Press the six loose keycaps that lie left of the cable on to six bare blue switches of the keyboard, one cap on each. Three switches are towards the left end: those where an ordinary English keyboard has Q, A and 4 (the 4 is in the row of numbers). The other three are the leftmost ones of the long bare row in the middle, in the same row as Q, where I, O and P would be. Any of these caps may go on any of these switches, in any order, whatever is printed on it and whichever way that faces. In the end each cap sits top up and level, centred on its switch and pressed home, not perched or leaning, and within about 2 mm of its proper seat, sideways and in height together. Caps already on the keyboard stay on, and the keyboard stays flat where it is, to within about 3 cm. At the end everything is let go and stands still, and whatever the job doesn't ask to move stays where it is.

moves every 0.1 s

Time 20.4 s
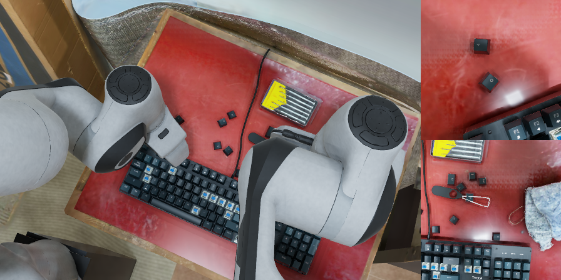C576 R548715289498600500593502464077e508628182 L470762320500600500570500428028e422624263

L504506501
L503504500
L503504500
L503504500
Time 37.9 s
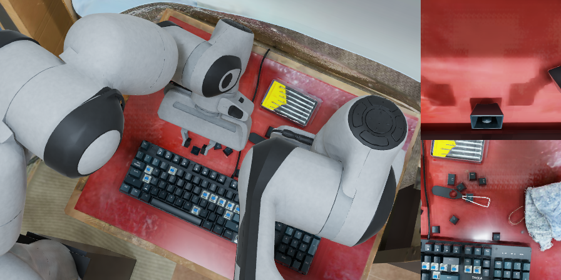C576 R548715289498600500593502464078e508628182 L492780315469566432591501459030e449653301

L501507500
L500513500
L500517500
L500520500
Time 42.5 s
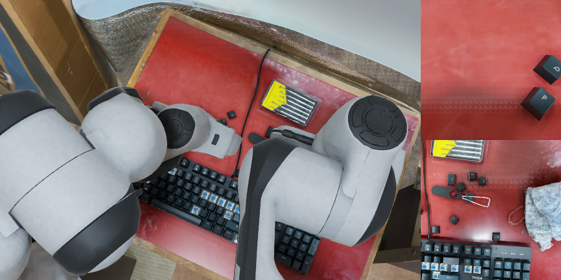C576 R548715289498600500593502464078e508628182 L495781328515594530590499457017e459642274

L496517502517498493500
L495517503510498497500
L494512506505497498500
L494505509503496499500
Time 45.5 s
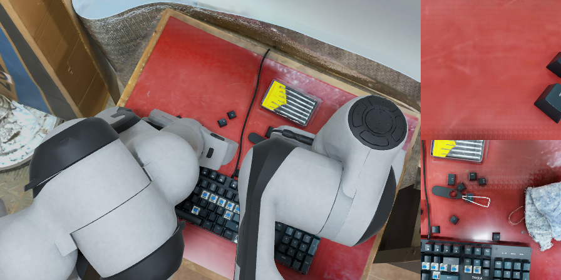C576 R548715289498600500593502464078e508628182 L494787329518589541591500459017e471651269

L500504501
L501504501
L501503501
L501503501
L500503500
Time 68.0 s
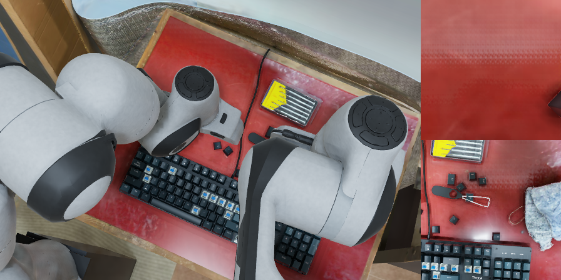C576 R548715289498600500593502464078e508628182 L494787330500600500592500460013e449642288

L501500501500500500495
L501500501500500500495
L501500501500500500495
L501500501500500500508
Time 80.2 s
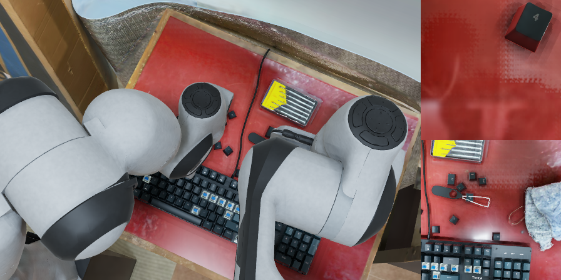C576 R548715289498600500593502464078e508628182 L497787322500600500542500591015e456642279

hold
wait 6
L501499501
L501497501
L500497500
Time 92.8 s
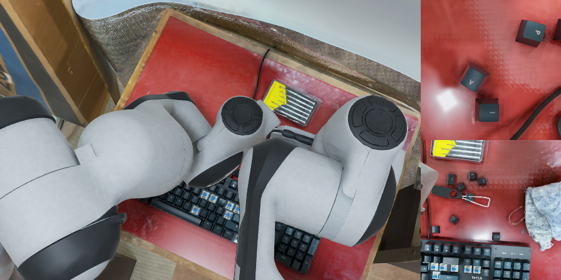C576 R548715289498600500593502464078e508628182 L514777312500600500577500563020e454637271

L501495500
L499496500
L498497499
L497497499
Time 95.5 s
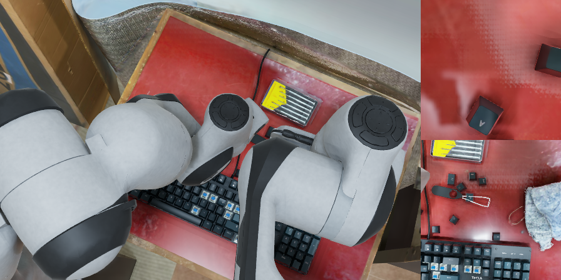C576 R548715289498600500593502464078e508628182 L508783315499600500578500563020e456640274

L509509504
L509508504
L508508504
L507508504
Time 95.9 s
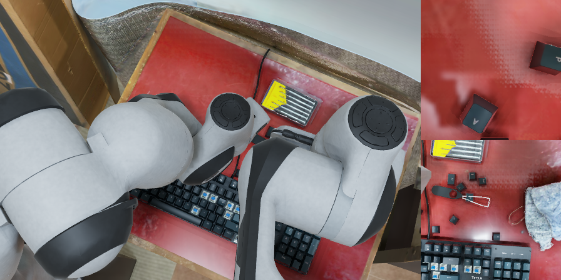C576 R548715289498600500593502464078e508628182 L509783316500600500577500563020e457641275

L505508503
L503506502
L501503500
hold
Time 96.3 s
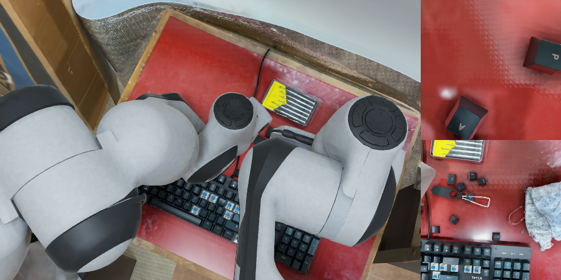C576 R548715289498600500593502464078e508628182 L511786316500600500577500563020e459642276

L500497499
L499496499
L499496499
L499496499
L499496499
L499496499
L499497499
L499497499
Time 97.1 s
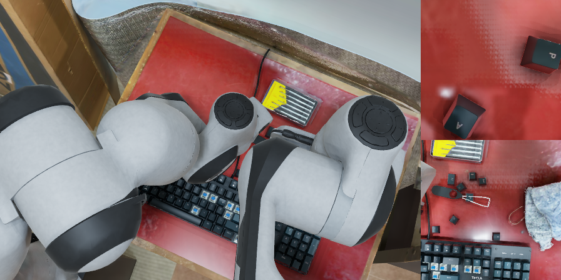C576 R548715289498600500593502464078e508628182 L511785316500600500578500563020e459642276

L498498499
L498498498
L497499498
L497500498
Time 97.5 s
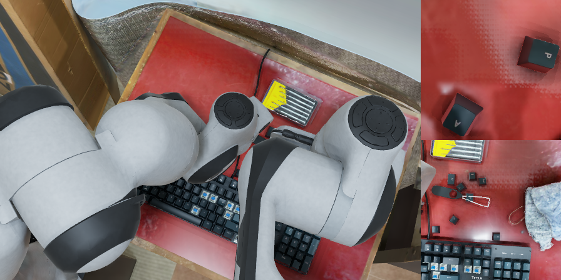C576 R548715289498600500593502464078e508628182 L511785316500600500578500563020e458642276

L497500498
L498503499
L499506499
L500507500
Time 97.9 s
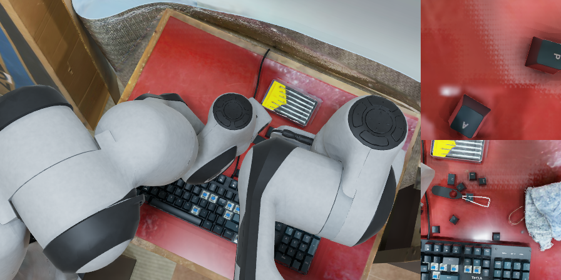C576 R548715289498600500593502464078e508628182 L510785316500600500577500563020e458642276

L501508500
L501508501
L502507501
L502507501
L503507501
L503507501
L502507502
L502507502
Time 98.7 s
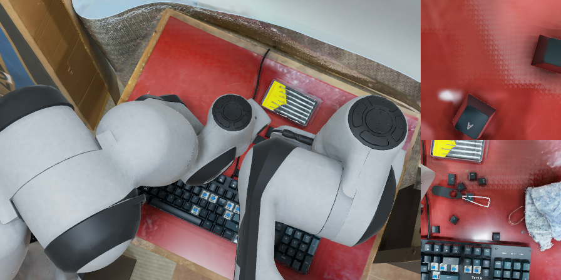C576 R548715289498600500593502464078e508628182 L510786316500600500577501563020e458642276

L502505502
L503503502
L503502502
L502502502
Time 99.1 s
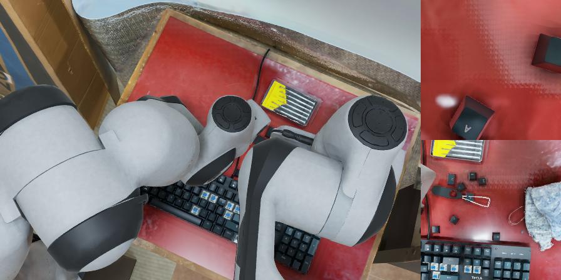C576 R548715289498600500593502464078e508628182 L510787316500600500578500563020e459643276

L502502502
L501502502
hold
hold
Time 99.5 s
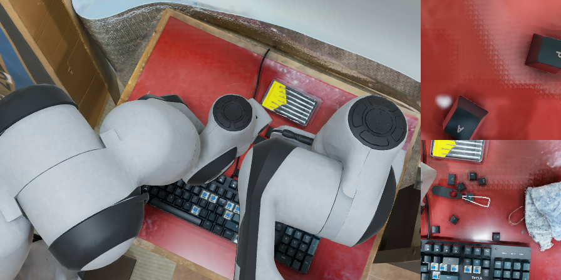C576 R548715289498600500593502464078e508628182 L511787316500600500577500563020e459643277

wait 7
L499502499
L499503499
L499503499
L499503499
L499503499
L499503499
L499503499
L499503499
L499503499
L499503499
L499503499
L499503499
L499503499
L499503499
L499503499
L499503499
L499502499
L499503499
L499503499
L499503499
L499503499
L499503499
L499503499
L499503499
L499503499
L499503499
L499503499
L499503499
L499503499
L499503499
L499500500
L500497500
L500493500
L500488500
L500479499
L500469498
L503463493
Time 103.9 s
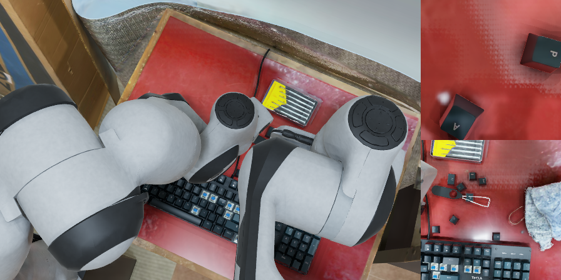C576 R548715289498600500593502464078e508628182 L511786316500600499577501563020e459643276

L506458488
L506463484
L505471483
L500478486
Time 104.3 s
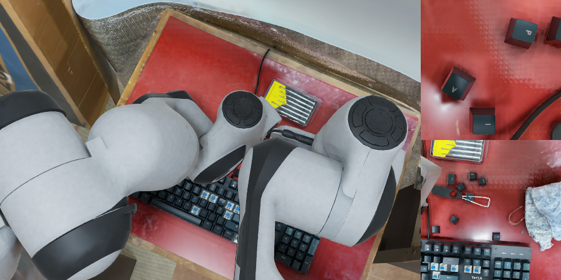C576 R548715289498600500593502464078e508628182 L515780314501600498578500562020e456640273

L496483490
L493485494
L492485495
L492485495
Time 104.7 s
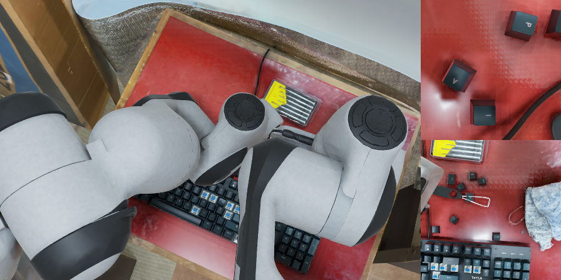C576 R548715289498600500593502464078e508628182 L515780313501600498578501563020e456639273

L493485495
L494485494
L496486495
L498489497
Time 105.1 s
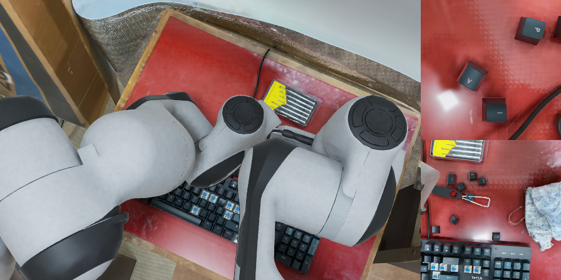C576 R548715289498600500593502464078e508628182 L514777312500600499577501563020e454638271

L499493499
hold
L501502502
L501504502
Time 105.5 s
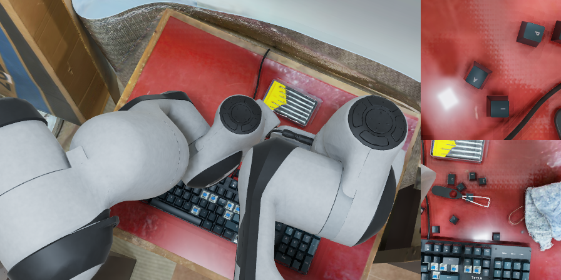C576 R548715289498600500593502464078e508628182 L513775311500600500577500563020e452636270

L502505502
L502505502
L502505502
L502505502
L502504502
L503503502
L504502502
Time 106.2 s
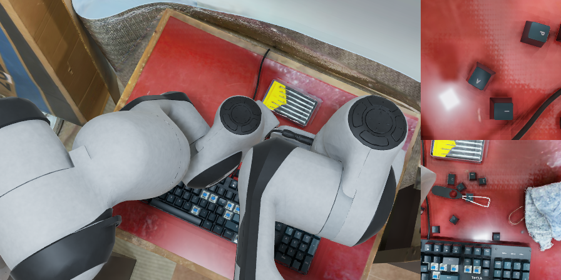C576 R548715289498600500593502464078e508628182 L513776311499600499577501563020e453636270

L504500503
L503500502
L502500501
hold
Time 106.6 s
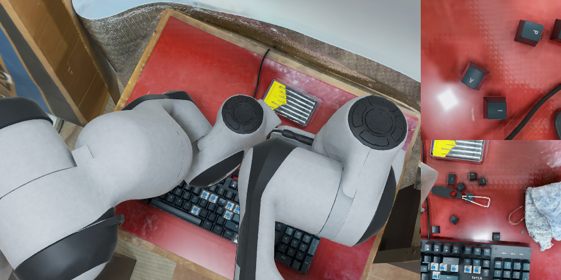C576 R548715289498600500593502464078e508628182 L514776312500600500578500563020e453637271

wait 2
L500498500
L500497500
L499495500
L499492500500501500500
L497488500500507500500
L496485501500512500500
L491483502499523500500
L486481504499532500500
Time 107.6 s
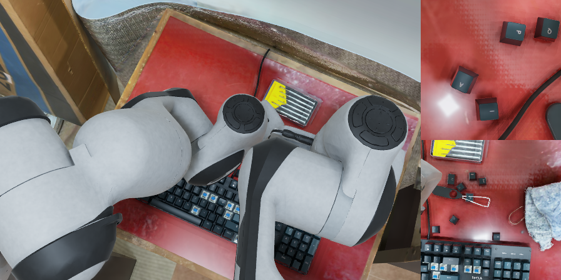C576 R548715289498600500593502464078e508628182 L514775313500600501586500552020e453636271

L481484504499542500500
L476488504499549501500
L474492501498556501500
L474495500499561501500
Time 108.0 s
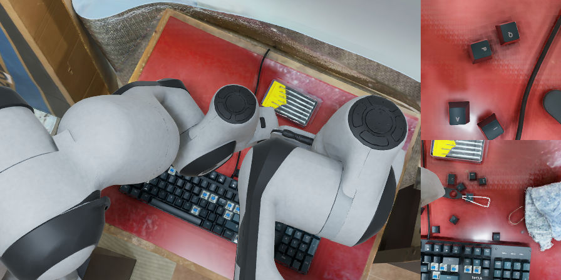C576 R548715289498600500593502464078e508628182 L510774316500600500600500504020e449635274

L477497499499564500500
L479497498499565500500
L481497498500565500500
L482497498500564499500
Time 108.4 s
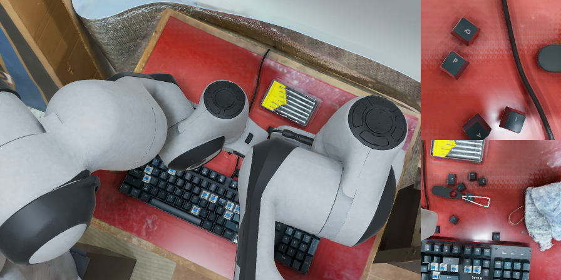C576 R548715289498600500593502464078e508628182 L506775318499600500581501441020e446635278

L484498498500560499500
L485498498500556499500
L486498498500548500500
L487499498500542500500
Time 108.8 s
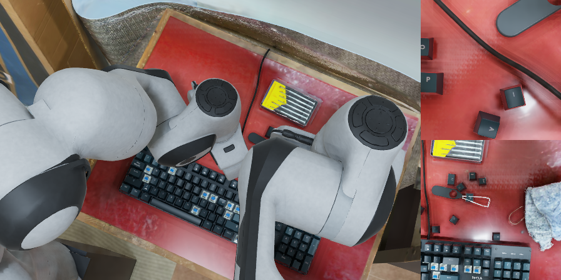C576 R548715289498600500593502464078e508628182 L503776319499600500538500407020e443635281

L489499497500530500500
L490500497500521500500
L491500497500512500500
L492500497500507499500
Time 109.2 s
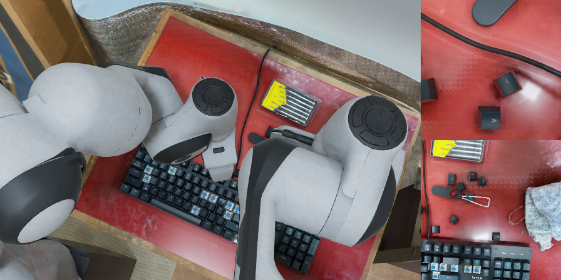C576 R548715289498600500593502464078e508628182 L501776319499600500518500402020e442635282

L493499496500504499500
L494499496
L494499496
L494499496
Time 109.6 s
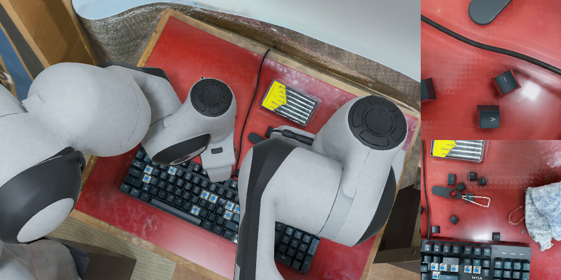C576 R548715289498600500593502464078e508628182 L501776319500600500517500401020e442635283

L494499497
L495498498
L497497499
L499496500
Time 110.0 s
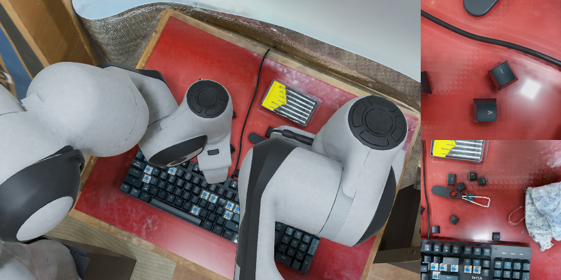C576 R548715289498600500593502464078e508628182 L500777318500600499515499401020e441635283

L500496500
L500496500
L499497500
L499498499
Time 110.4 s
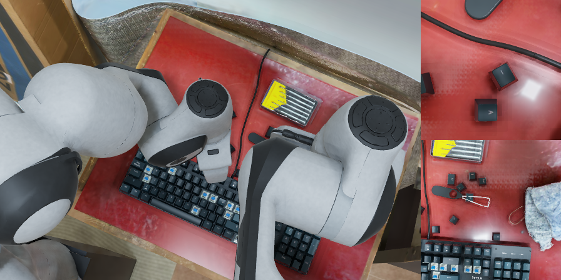C576 R548715289498600500593502464078e508628182 L500776318500600500515500401020e441635282

hold
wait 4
L506507501
L512514502
L516523503
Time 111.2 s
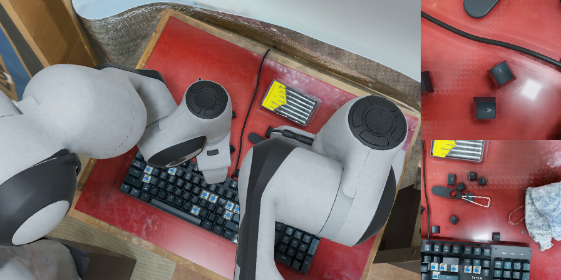C576 R548715289498600500593502464078e508628182 L500776318500600500515500401020e441635282

L519531504
L518533505
L515532506
L512527507
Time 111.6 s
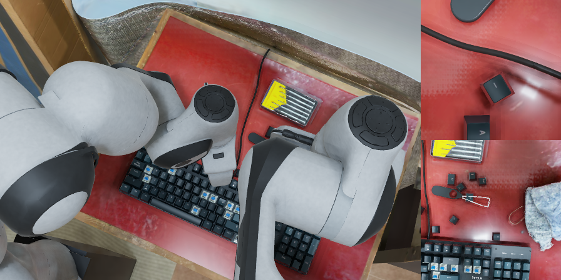C576 R548715289498600500593502464078e508628182 L502781317499600499514499401020e445638285

L509521507
L508517507
L508514506
L508514506
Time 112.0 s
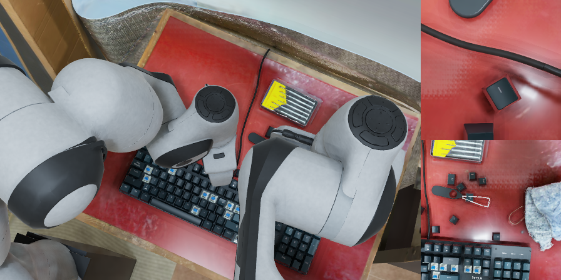C576 R548715289498600500593502464078e508628182 L502784318499600499514499401020e447640287

L508514505
L508514505
L508513505
L508512505
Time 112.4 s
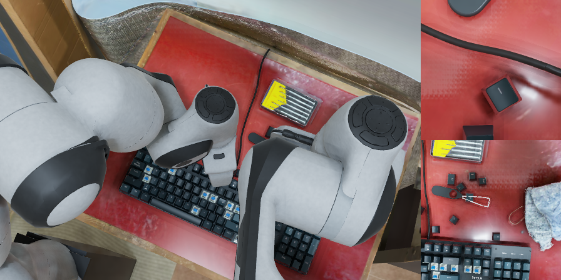C576 R548715289498600500593502464078e508628182 L502785318499600499514499401020e448641287

L508511505
L508510505
L507510505
L506508503
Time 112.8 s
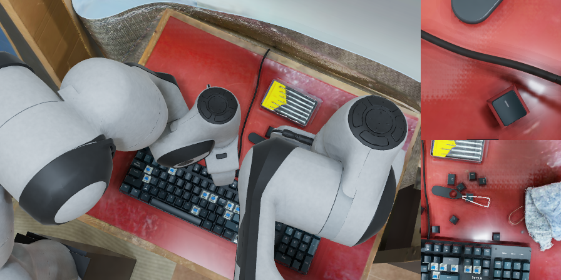C576 R548715289498600500593502464078e508628182 L504787319500600500515500401020e449642288

L503505502
hold
L499498500
L499496500
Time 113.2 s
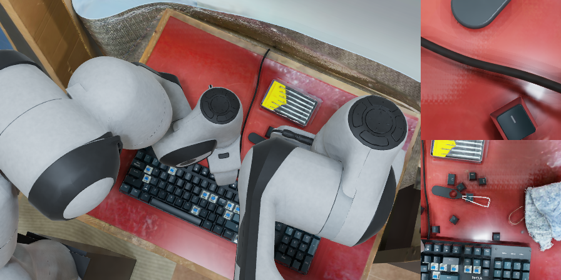C576 R548715289498600500593502464078e508628182 L505788319500600500516500401020e451644289

L499496500
L499496499
L498496499
L498496499
L498496499
L498496499
L498497499
L497498498
L497499498
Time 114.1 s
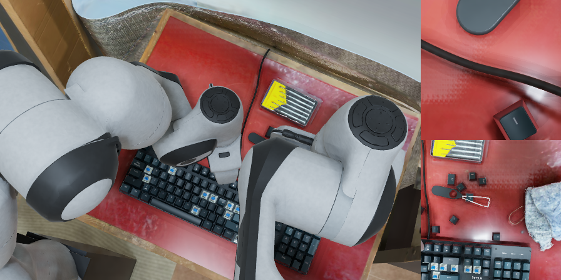C576 R548715289498600500593502464078e508628182 L505787320500600500516500401020e450643289

L497500498
L498500498
hold
hold
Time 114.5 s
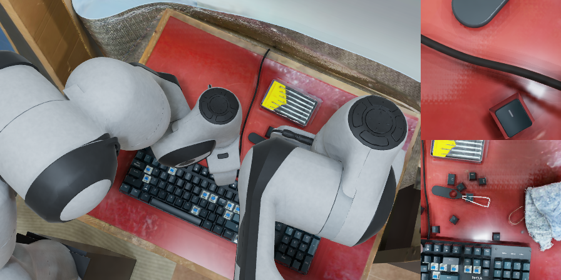C576 R548715289498600500593502464078e508628182 L505787319500600500515500401020e450643289

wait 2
L501500501500500500495
L501500501500500500495
L501500501500500500495
L501500501500500500495
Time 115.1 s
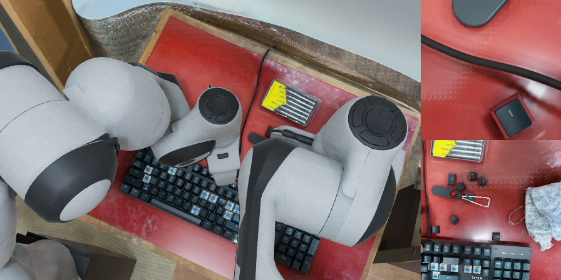C576 R548715289498600500593502464078e508628182 L505787319500600500515500401015e450643288

L501500501500500500495
L501500501500500500495
L501501501500500500508
hold
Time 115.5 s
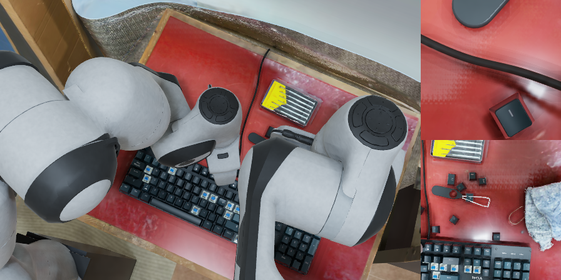C576 R548715289498600500593502464078e508628182 L505787319500600500515500401014e450643288

hold
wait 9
L500493499
L500485498
L497469486500491500500
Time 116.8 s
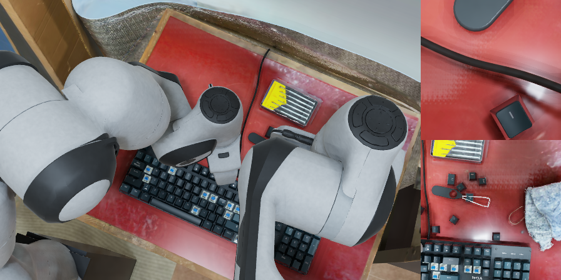C576 R548715289498600500593502464078e508628182 L505786319500600500516500401014e449642287

L494454475500483500500
L488450455500467500500
L480452437500456500500
L476466430500447500500
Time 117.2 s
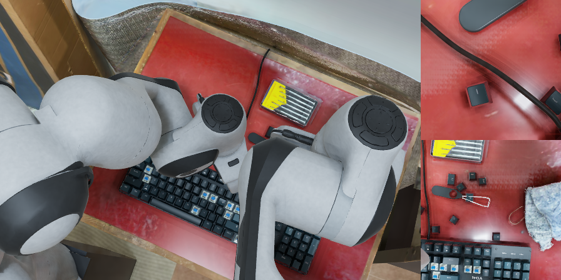C576 R548715289498600500593502464078e508628182 L505776310499600500547500412014e444635279

L474480429500443500500
L477496442500447499500
L481508457501452499500
L486513475500467498500
